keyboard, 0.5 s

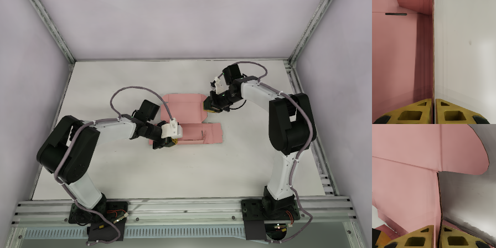R 82 780 510, -64 76 9, 77 63 11, 1. L -47 814 376, 69 72 2, 2 0 -100, 1. Camera 852, 0 87 49, 100 0 0

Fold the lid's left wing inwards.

R> a2 s2 x1 L> f1 w1 x1
